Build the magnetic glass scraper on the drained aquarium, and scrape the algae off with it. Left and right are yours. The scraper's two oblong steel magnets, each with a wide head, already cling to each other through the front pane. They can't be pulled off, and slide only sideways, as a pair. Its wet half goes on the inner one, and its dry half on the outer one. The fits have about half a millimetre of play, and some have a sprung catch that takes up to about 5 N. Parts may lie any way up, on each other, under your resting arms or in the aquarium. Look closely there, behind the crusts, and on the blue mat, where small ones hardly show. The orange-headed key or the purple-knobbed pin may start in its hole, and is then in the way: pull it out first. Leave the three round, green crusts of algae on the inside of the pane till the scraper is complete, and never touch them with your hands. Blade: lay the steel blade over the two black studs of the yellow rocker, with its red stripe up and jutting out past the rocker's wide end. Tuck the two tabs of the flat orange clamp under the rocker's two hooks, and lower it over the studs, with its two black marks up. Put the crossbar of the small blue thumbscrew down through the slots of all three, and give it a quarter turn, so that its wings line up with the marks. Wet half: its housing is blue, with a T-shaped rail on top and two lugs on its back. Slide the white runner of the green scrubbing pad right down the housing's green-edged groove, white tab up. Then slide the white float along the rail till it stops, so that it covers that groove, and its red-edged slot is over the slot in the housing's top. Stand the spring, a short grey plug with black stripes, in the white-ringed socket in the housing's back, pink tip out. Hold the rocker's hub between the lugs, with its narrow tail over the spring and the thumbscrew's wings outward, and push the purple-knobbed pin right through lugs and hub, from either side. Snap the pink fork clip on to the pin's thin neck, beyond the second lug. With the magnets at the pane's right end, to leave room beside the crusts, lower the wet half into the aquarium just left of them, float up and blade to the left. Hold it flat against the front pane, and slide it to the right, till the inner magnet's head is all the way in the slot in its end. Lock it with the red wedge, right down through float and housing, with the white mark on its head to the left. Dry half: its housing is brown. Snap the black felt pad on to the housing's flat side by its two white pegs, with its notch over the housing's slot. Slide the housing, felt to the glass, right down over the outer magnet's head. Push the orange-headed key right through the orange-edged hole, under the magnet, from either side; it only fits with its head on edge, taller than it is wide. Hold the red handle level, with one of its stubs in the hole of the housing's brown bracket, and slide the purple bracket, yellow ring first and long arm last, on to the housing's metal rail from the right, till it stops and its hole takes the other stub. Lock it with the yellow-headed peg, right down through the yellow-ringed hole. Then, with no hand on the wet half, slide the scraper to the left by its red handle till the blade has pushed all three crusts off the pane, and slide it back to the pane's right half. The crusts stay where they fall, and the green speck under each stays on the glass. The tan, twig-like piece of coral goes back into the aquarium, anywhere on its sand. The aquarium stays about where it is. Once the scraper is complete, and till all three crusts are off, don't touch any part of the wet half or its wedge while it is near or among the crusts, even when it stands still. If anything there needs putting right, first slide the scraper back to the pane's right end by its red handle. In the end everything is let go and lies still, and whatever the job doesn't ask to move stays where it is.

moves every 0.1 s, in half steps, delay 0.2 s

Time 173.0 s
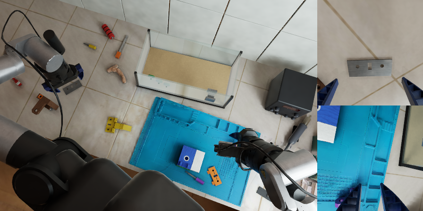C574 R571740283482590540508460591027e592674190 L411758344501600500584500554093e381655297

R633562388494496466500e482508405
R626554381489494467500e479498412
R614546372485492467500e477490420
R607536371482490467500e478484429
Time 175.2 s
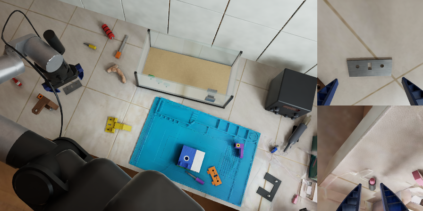C574 R634765218536593512466501594027e581673152 L411758344501600500584500554093e381655297

hold
hold
hold
R501502502500500500474
R500504500500500500474
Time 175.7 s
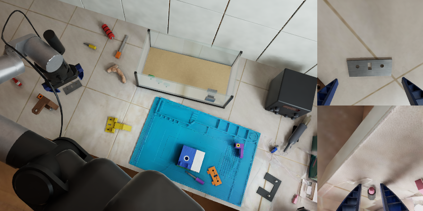C574 R634765218535593512466501594027e581676153 L411758344501600500584500554093e381655297

R499502498500500500488
R499502498500500500494
R499470498500500500494
R499438498498500501494
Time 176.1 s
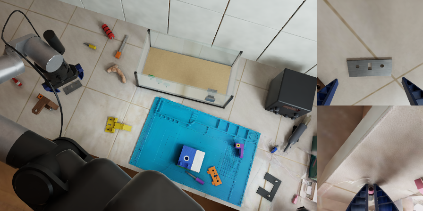C574 R634765218536593512466501594007e581674153 L411758344501600500584500554093e381655297

R502418499
R496416498
R490412495
R489408493
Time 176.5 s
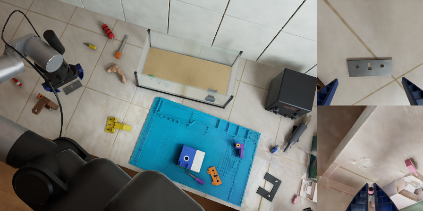C574 R633751218535593512466501594007e582664151 L411758344501600500584500554093e381655297

R489408493
R488412491
R493450493
R500486500
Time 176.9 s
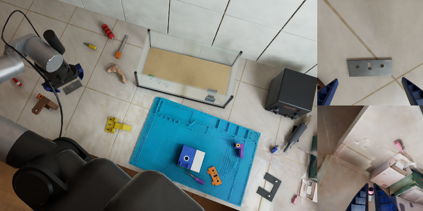C574 R630732217535593511466502594007e580651150 L411758344501600500584500554093e381655297

hold
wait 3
R494504501501500502494e498504497
R483514510506502506494e499508498
R468526524512502512494e499510498
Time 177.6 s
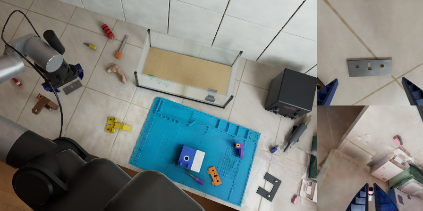C574 R630730217535593512466501594007e579651148 L411758344501600500584500554093e381655297

R450536537516502518494e502514499
R433544548519504524494e503518501
R419548559524506528494e504522502
R402548567528506534494e504524502
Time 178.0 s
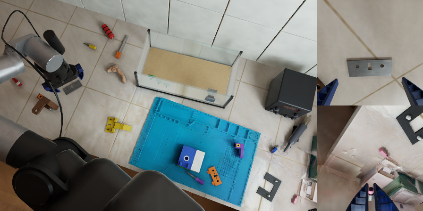C574 R620737224524595521469486594007e580654148 L411758344501600500584500554093e381655297

R389546572528508539494e505528504
R380540576529512543494e505530509
R369530580531514547494e505532509
R364520581529518551494e506532510
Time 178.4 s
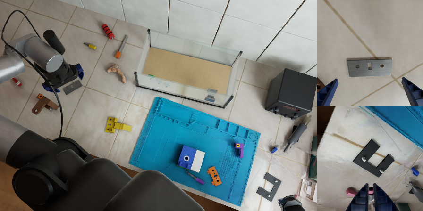C574 R598747239500591541484460590007e580660149 L411758344501600500584500554093e381655297

R359508577527518556494e507534515
R363496575526520557494e508534516
R372490567521524557494e508532521
R376482562517524558494e509530523
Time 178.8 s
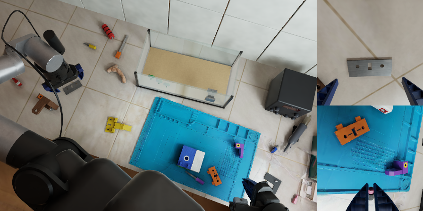C574 R570749256474575561518442579007e582666152 L411758344501600500584500554093e381655297

R386480551512524558494e510530524
R398478544508524556494e509528527
R411480535503524555494e509524527
R422482529501522551494e511522529
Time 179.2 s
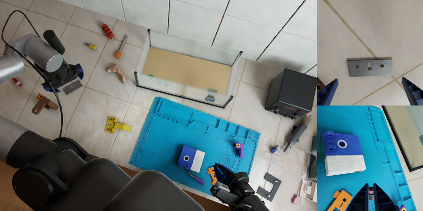C574 R547745267460554574557451566007e584672157 L411758344501600500584500554093e381655297

R434488522495522545494e509520527
R445494513493520542494e508516525
R453498508493518535494e503518520
R465502505491518531494e507510524
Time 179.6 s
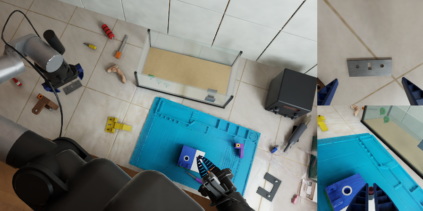C574 R533742272457541581580477555007e586676162 L411758344501600500584500554093e381655297

R468504501491512524494e507506524
R477504500493510519494e506506517
R483504499495508515494e503504512
R491502501498504508494e502502508
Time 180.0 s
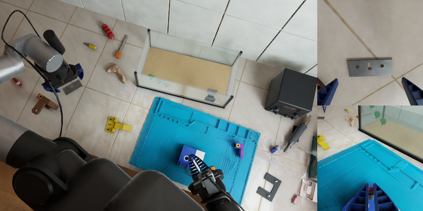C574 R528743273459538583589496545007e586678165 L411758344501600500584500554093e381655297

R495500499e502500503
hold
hold
hold
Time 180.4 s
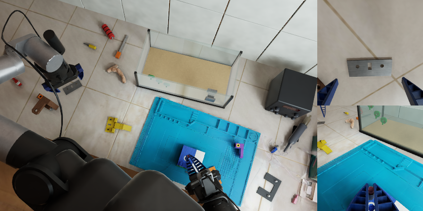C574 R526743273459537583590500544007e586679167 L411758344501600500584500554093e381655297

hold
R501512502e497510502
R501540502e485536495
R499550498e480544491
R501530497e487526494
R500508500
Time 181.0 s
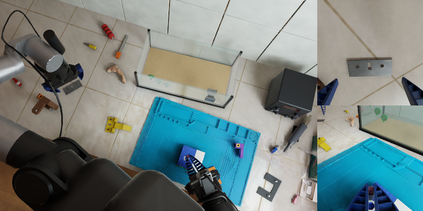C574 R526749273459537583590499544007e585682166 L411758344501600500584500554093e381655297

hold
hold
hold
R500504500e500502504
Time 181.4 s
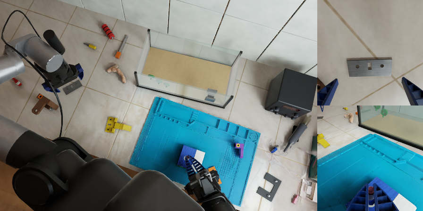C574 R526750273459537583590500544007e584685166 L411758344501600500584500554093e381655297

R503512501501502502494e499506503
R503518498e497510502
R502516496e496508500
R501508497e497504499
hold
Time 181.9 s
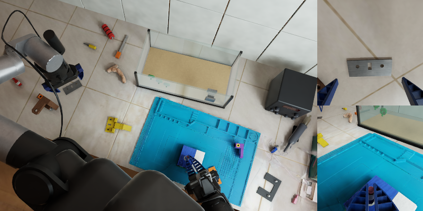C574 R527752272460536584590500543007e584686166 L411758344501600500584500554093e381655297

hold
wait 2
R499504498
R499508498
R500510500
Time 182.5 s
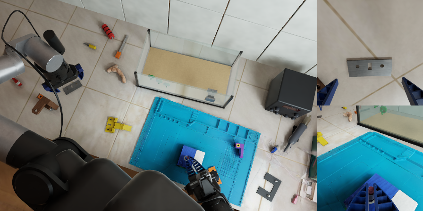C574 R527753272460536584590500543007e584686166 L411758344501600500584500554093e381655297

R500510500
R500506500
hold
hold
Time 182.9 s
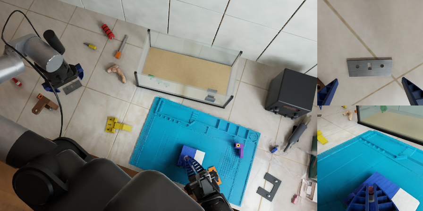C574 R527754272460537584590500543007e583687166 L411758344501600500584500554093e381655297

hold
R500500500501502502516
R500500500501502502516
R499502498500500500512
hold
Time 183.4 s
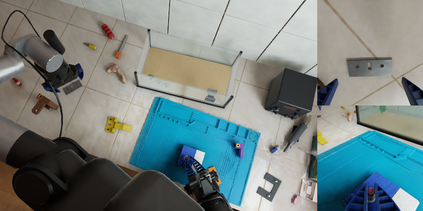C574 R527754273460536585591501542021e583687166 L411758344501600500584500554093e381655297

hold
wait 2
R507464484
R514426470
R512446481
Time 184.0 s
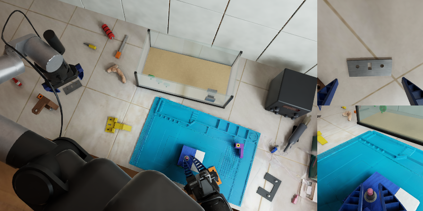C574 R527752271460536584591501542022e584685165 L411758344501600500584500554093e381655297

R504484495
hold
hold
L500510500e503502505
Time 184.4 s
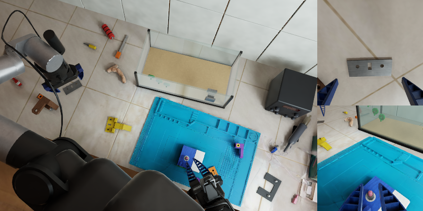C574 R528746269460536584591501542022e585679162 L411758344501600500584500554093e382655297

L500532500501500502500e507508512
L500544500502500503500e510514517
L500536500e508512514
L500516500e504506507
hold
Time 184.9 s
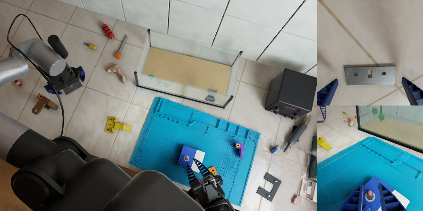C574 R529745269460536584591501542022e585679162 L411765344499600501584500554093e383656299

hold
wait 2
L501502502
hold
L500504500
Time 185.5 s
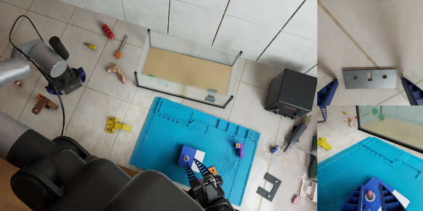C574 R528745269460536584591501542022e585679162 L411766344499600501584500554093e383657299

L500504500
L498504501
L498504501
L499506498
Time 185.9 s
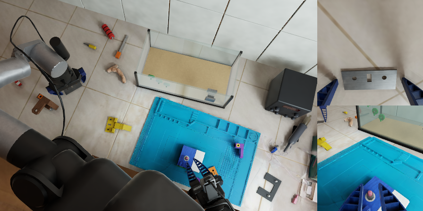C574 R528745269460536584591501542022e585679162 L411766344499600501584500554092e383657300

L500500500
L500500500
L499498498
hold
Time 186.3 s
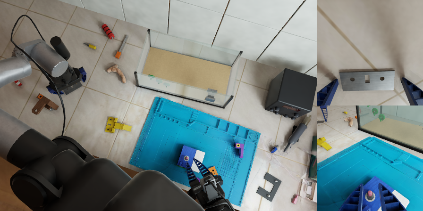C574 R528745269460536584591501542022e585679162 L411766345499600501584500554092e383657300

hold
hold
hold
L502500499500500500491
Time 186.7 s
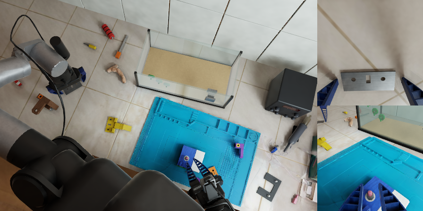C574 R528745269460536584591501542022e585679162 L411766344499600501584500554092e383657300

L500500500500500500491
L500500500500500500495
hold
hold
hold
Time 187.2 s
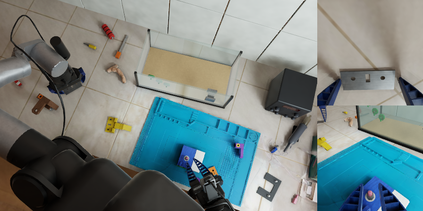C574 R528745269460536584591501542022e585679162 L411766344499600501584500554084e383657300

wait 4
L500500500500500500460
L500500500500500500460
L500500500500500500460
L500500500500500500460
L500500500500500500460
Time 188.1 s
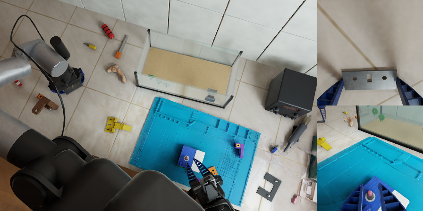C574 R528745269460536584591501542022e585679162 L411766344499600501584500554076e383657300

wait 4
L500468500
L500436500
L501420502
L500418500
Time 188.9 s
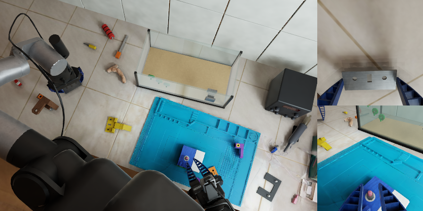C574 R528745269460536584591501542022e585679162 L411759344499600501584501554076e382656298

L502412503
L504410502
L504408502
L501408502
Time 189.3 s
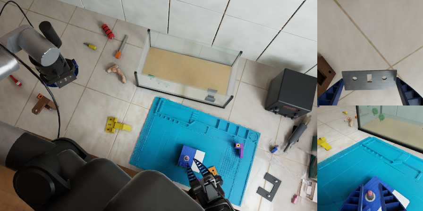C574 R528745269460536584591501542022e585679162 L411741344498600500584501554076e379655292

L502446503
L502484503
hold
hold
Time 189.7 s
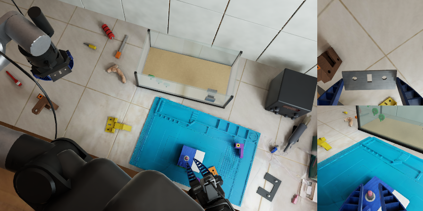C574 R528745269460536584591501542022e585679162 L411730344499600501584500554076e377655290

hold
L507504496500502496490e498504497
L529512489497506488490e498514497
L563524480493512474490e497526499
L595530472490518461490e498540501
L621530464490522450490e499552503
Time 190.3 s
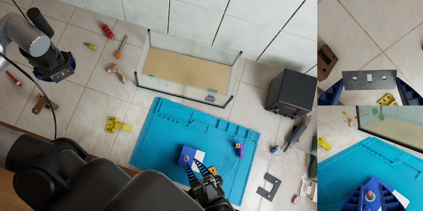C574 R528745269460536584591501542022e585679162 L418732342509600499586493550076e377658289

L650520458491526440490e503562505
L672506451490528434490e512570512
L688486446491530428490e520576518
L693464443494528424490e528578523
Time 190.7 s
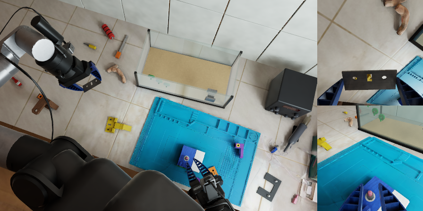C574 R528745269460536584591501542022e585679162 L448736333548587486584459535076e378670291

L692444439494528424490e538578528
L683426435495526426490e549574534
L667414435493524431490e555568537
L647412434493522439490e560558536
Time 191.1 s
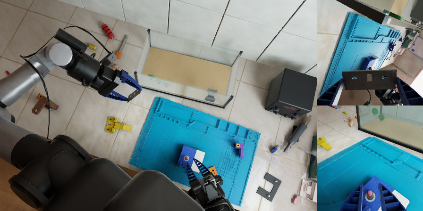C574 R528745269460536584591501542022e585679162 L487725321582548470555420522076e385685296

L626414437493518446490e560548536
L601424443492514456490e557538531
L577436450494512466490e549528526
L555452459495510477490e539518521
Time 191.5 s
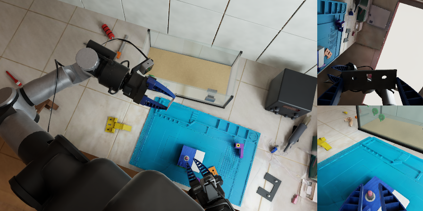C574 R528745269460536584591501542022e585679162 L514707309590511458522405521076e396695302

L532472476497506488490e524510513
L513490490e510504505
L504498495
hold
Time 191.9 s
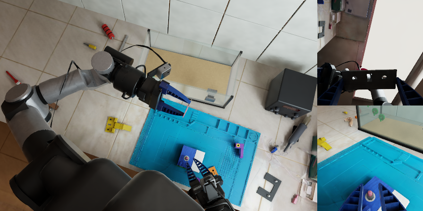C574 R528745269460536584591501542022e585679162 L521701304589501454513403523076e402698305

hold
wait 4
R500464500500500500540
R500430500500500500540
R498446501502500499540
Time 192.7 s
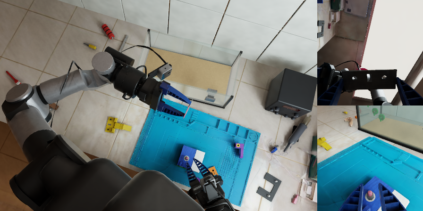C574 R529743268461537584591501542036e585677162 L521701303588500453513403523076e402698305

R499480503502500499537
R500500500500500500524
R500500500500500500510
hold
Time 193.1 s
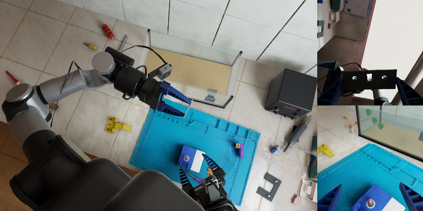C574 R528737269461536584591501542091e587672162 L521701303588500453513403523076e402698305

hold
hold
R501502502499498498500e501502502
R501506506501494495500e500504504
R506510513503492489500e501512509
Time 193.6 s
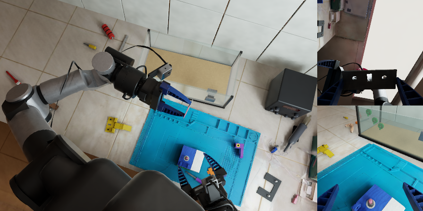C574 R528737268460537584590501543092e587672162 L521701303588500453513403523076e402698305

R507518519504488484500e501518513
R507518526507484481500e503522520
R510520531508480479500e503526524
R511520538509476476500e502528527
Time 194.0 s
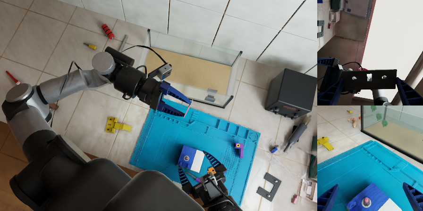C574 R529740271457539581585489551092e587675164 L521701303588500453513403523076e402698305

R515516544511474472500e503530531
R516510549514474473500e504526537
R513502553517472473500e502530541
R512492554520472476500e499532540
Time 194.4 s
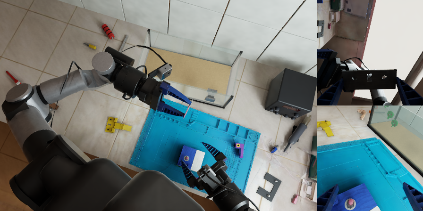C574 R531745279449543575570470565092e587681170 L521701303588500453513403523076e402698305

R511482557522470479500e498532543
R509474558524470481500e496532547
R507462557527470483500e494532548
R502452553531470486500e493530549
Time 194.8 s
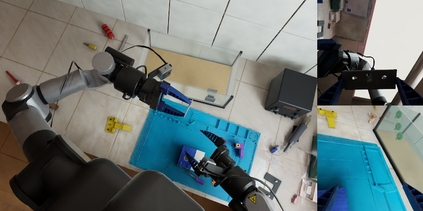C574 R533742289439541568546449572092e587687179 L521701303588500453513403523076e402698305

R499442552533470489500e491528550
R497434544535472492500e489524551
R496426540537474496500e489522547
R494426532538476498500e489520547
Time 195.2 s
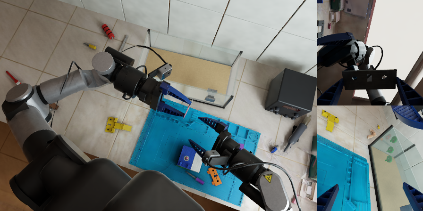C574 R532731298427531561524428566092e585693188 L521701303588500453513403523076e402698305

R494422529540478501500e488516545
R495426519539480502500e487514543
R498430515535482504500e486512539
R497436511533486503500e489510535
